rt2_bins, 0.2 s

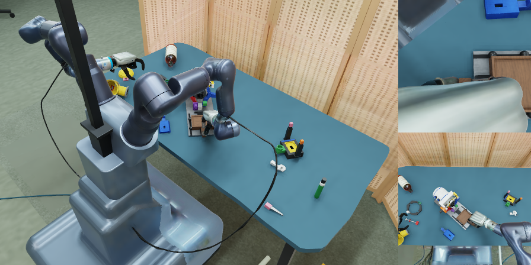R 336 -78 46, -36 33 -87, 66 75 1, 17, tips -9 94 114, -27 110 146, -30 77 98, -43 78 81, -58 81 72. L 338 375 126, 37 -44 -82, 93 13 35, 62, tips -1 82 130, 14 131 150, 17 78 90, 32 83 76, 51 85 69. Camera -399 -758 994, 52 50 -69, 70 -71 1

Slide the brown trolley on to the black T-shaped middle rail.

0 130 130 128 129 129 128 255 128 128 128 128 128 128 128 128 128 128 128 128 128 128 128 128 128 128 128 128 128 94 128 128 128 128 128 128 128 128 128 128 128 128 128 128 128
